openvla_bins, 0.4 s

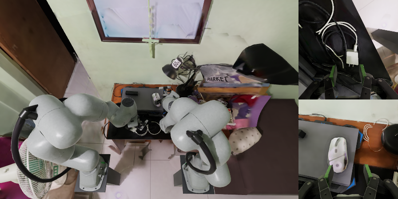R 106 3 1202, -10 -13 99, 99 -15 8, 73. L -120 193 1171, 1 53 85, -51 73 -45, 56. Camera 1170, -1 -51 -86

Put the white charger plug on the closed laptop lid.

128 128 128 128 128 128 212 127 128 128 128 128 128 163
